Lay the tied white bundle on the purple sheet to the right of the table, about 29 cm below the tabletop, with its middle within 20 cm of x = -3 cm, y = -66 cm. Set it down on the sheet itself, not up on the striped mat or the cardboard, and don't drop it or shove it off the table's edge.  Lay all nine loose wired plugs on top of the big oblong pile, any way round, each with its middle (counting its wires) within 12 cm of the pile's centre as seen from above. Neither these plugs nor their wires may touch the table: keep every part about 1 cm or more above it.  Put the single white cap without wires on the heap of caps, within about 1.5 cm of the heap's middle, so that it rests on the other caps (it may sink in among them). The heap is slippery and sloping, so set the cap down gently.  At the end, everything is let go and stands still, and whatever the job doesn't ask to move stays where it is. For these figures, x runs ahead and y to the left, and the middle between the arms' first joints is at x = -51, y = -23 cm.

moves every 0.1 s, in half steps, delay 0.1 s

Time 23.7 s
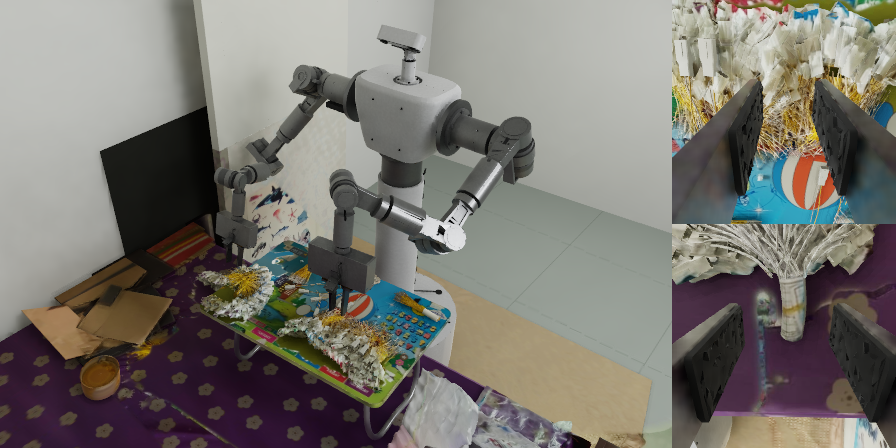C535 R409850690487597482421500561045e440793776 L504765535495600493415499553025e573724556

hold
hold
hold
L491512514501498499500e489510512
L469544552503488497500e462542545
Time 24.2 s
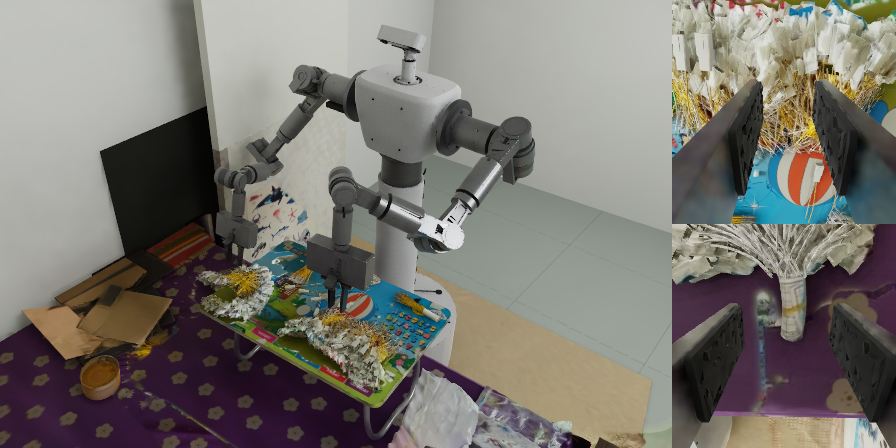C535 R409850690487597482421500561045e440793776 L504765535495600493414499551025e570725558

L448578601506478497500e438578586
L439598638509472498500e427598617
L446594649509468498500e432594631
L460576635509470498500e448574622
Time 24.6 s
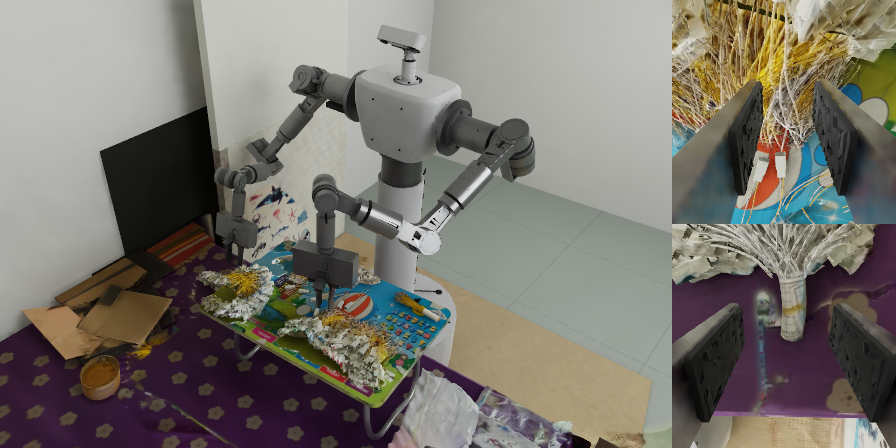C535 R409850690487597482421500561045e440793776 L494781556498600496406500534025e560739574

L478546592507480496500e469544582
L492518539504494499500e488516535
L498502510
hold
